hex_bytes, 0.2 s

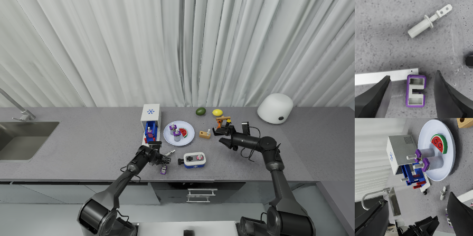R 208 586 423, -71 43 56, 31 90 -29, 60. L -110 748 364, 15 94 29, 98 -11 -16, 46. Camera 822, -2 73 68, 100 2 0

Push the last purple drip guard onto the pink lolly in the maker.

8008008008008008006327B783680982A7E280A896
